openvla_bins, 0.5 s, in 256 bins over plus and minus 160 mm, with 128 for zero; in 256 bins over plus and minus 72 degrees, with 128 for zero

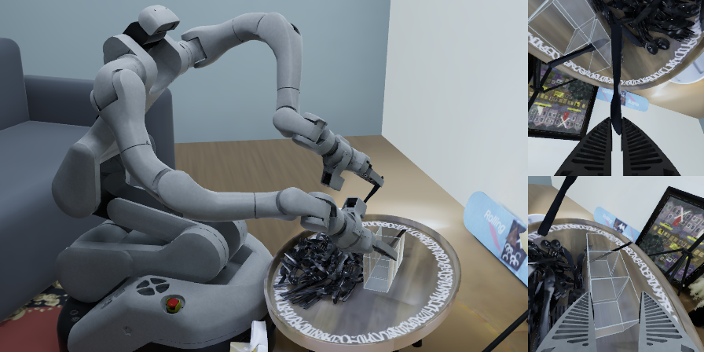R 321 219 1706, 58 40 71, 78 -1 -62, 80. L 339 17 1841, 66 39 64, -61 -22 76, 16. Base. Camera 889, 0 -94 -34

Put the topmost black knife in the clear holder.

128 128 128 128 128 128 164 199 137 96 152 172 108 30 128 128 128
